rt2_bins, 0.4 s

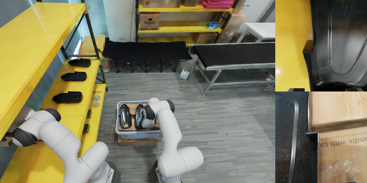R 520 -151 -167, 13 -1 -99, -8 -100 0, 43. L 274 783 105, 3 -53 -85, 100 4 0, 42. Camera -124 2 1157, 63 -3 -78, -3 -100 2

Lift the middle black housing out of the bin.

0 129 130 111 128 128 128 116 177 91 134 127 128 109 119
